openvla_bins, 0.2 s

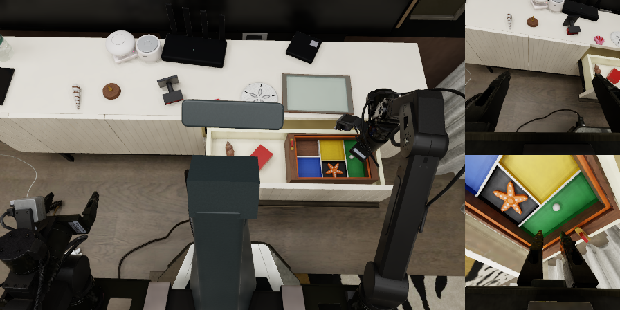R 381 -6 987, 0 35 94, 70 -67 25, 23. L -342 89 706, 3 -71 70, 99 -8 -12, 101. Camera 1069, 1 -36 -93

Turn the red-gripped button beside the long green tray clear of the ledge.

136 124 127 128 118 100 57 128 128 128 128 128 128 255
